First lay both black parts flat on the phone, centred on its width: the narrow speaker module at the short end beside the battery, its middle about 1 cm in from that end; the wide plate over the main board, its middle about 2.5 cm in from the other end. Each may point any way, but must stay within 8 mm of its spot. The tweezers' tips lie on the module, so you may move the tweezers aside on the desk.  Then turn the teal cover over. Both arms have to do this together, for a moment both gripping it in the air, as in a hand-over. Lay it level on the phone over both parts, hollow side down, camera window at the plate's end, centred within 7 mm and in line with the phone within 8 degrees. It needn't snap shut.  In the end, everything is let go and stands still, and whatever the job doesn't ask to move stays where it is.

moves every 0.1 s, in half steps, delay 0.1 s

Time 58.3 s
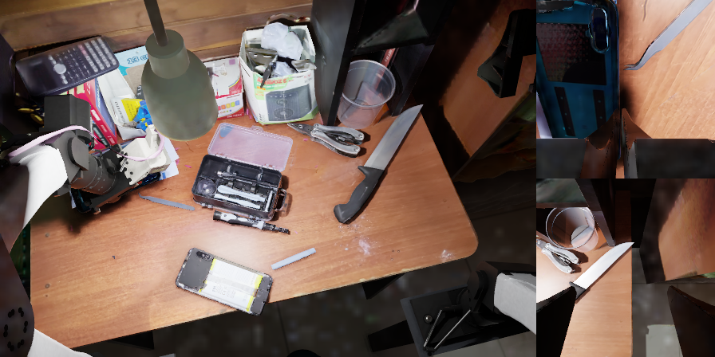C566 R580617345480558579597503523087 L432686320522595524547511413002

R429528467485484532500 L535442460500490480499
R418530462484482536500 L546446458494486468499
R431524467486484530500 L541456472496488471499
R429520469487484534500 L545450479499486467499
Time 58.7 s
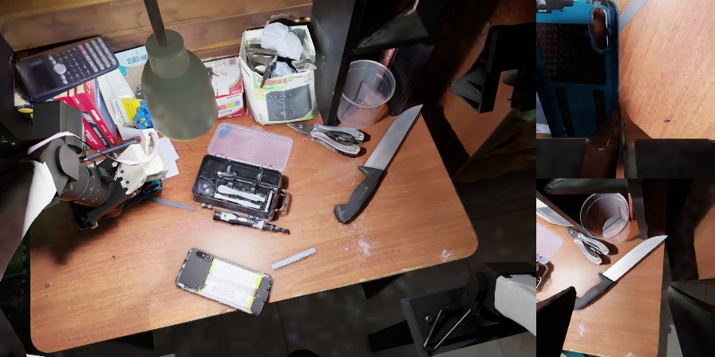C566 R570620340466560573594517530087 L437680311530593520551502414002

R421520467486482538500 L546446475498484463499
R435520470485484532500 L538450484500486469499
R432520465483482533500 L542444486501484465499
R424520464484480536500 L548442477496484460499
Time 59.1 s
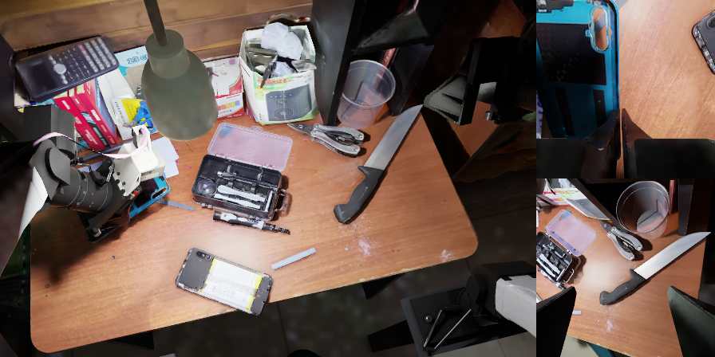C566 R561623337452557567588531537087 L443675306543589518556489418002

R436520466486484530500 L538448484499486467499
R434520464483482531500 L544444487499486465499
R426520462482480535500 L551440480496484460499
R414526453479476541500 L560434476491482453499
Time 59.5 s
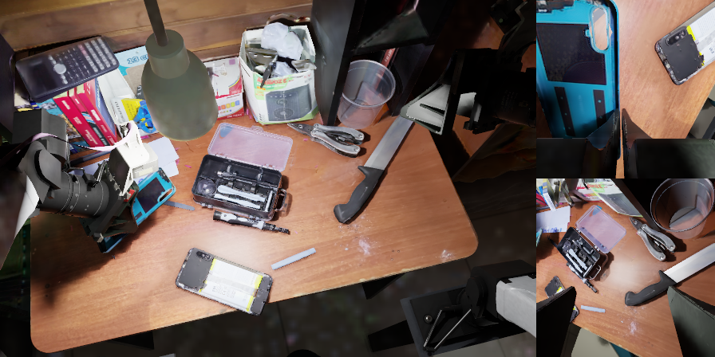C566 R552626334439552560579544543087 L449670302556581516559475423002

R411528449474476544500 L566430477492480449499
R411528447473476543500 L568430478491480447499
R413528445471474543500 L570430476487480446499
R416530443469474540500 L572430480485480446499
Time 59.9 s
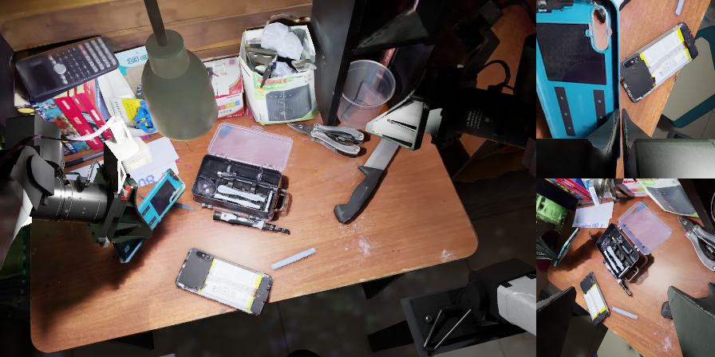C566 R538629329422540548562561550087 L457663298571568518558457430002

R418532442467474540500 L573428483485480446499
R418532442466474538500 L577426485485480446499
R420538444462474535500 L579424486483480445499
R445536458465482521500 L561438484482488457499
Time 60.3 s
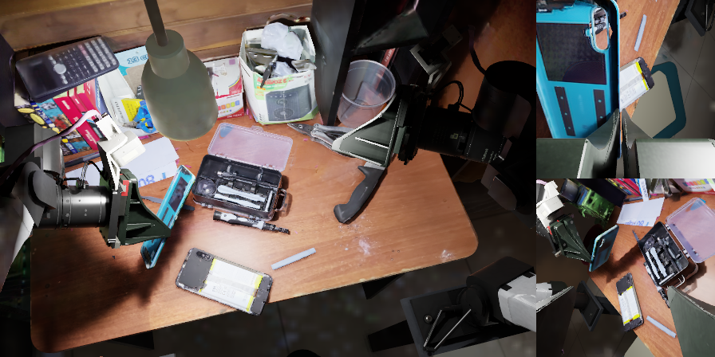C566 R524631323409522534538574555087 L466655298583550524553441439002

R449538459465482521500 L559438480476490456499
R439530459472480527500 L562440486479488455499
R451534463472484519500 L553446482480492461499
R451546461465482513500 L555442473468492459499
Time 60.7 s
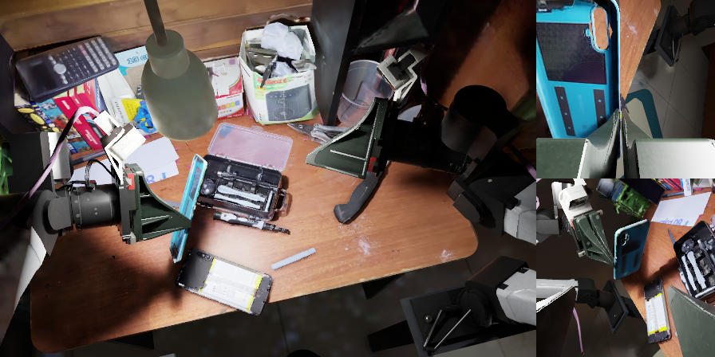C566 R514633318403509522520583552087 L473649299589534529545431443002

R448534465472484519500 L554446479470492459499
R452534467474484517500 L550450474467492462499
R459542471471488510500 L547454471459494463499
R466534477476490509500 L541460478460494467499
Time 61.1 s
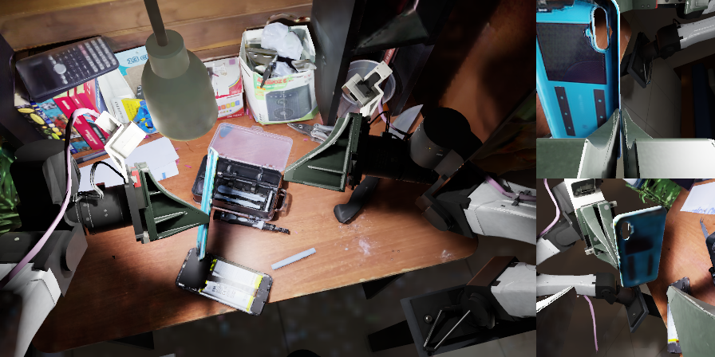C566 R505637312401498511503588547087 L481641299593516533532422446002

R469528481478492508500 L537464481461494469499
R474528486479496504500 L532470484467494475499
R480524488483496503500 L524476491471492482499
R486518489487498503500 L521478496477492485499
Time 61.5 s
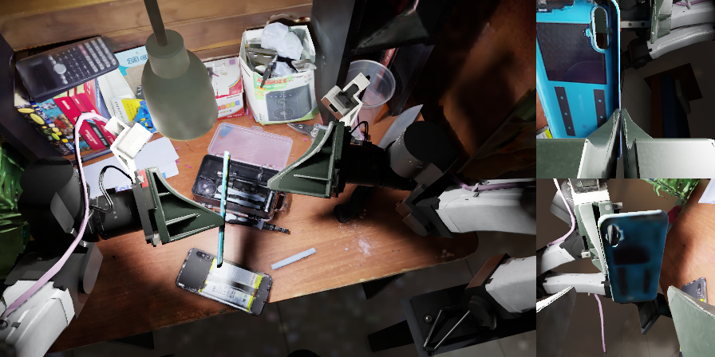C566 R500639310400493506497591542087 L485638297595508532522414455002

R488516491487498501500 L518478502484490487499
R488516491487498501500 L518476504488490487499
R485514493489498502500 L518480504488490487499
R487514493491500502500 L515480505490490490499
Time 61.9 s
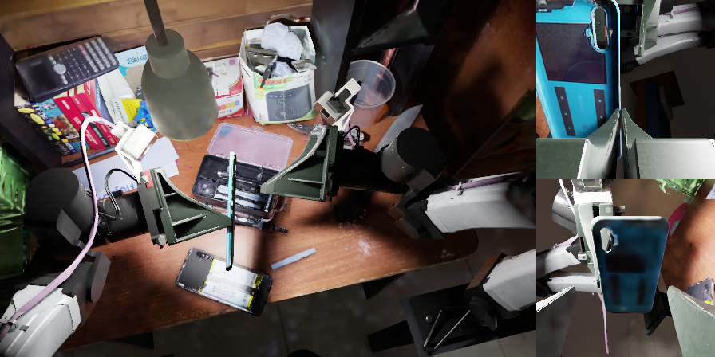C566 R498640309400491504493592539087 L488636296594503533516410461002

R491510496492500500500 L511486506491492494499
R494506499494502501500 L507488508495492497499
R496504499494502501500 L505488507498494498499
R496504499 L505488505
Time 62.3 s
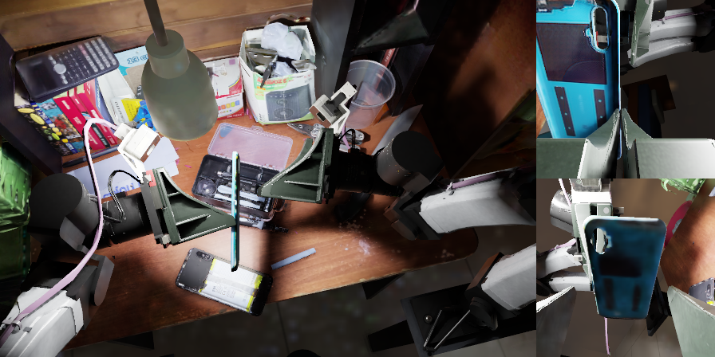C566 R497641308401490504493592538087 L489635296594502534515408465002

R498506500 L505490505
R498506500 L505490505
R498506498 L503490505
R498504498 L502490502
